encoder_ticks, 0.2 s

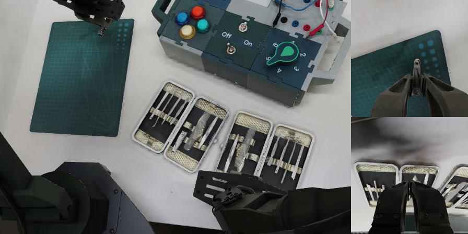R joints 89 16 43 -33 36 -49, 67 -1 52, 29 0 -96, 23 97 7, 0. L joints 3 28 16 -1 44 23, 418 311 56, 4 0 -100, -35 -94 -1, 9. Camera -4 -1 712, 28 19 -94, 5 -98 -18
3063,2229,2538,1669,2461,1494,0,2081,2361,2226,2040,2543,2313,9

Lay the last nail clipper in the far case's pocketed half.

3063,2229,2538,1669,2461,1494,0,2081,2360,2230,2040,2541,2312,4
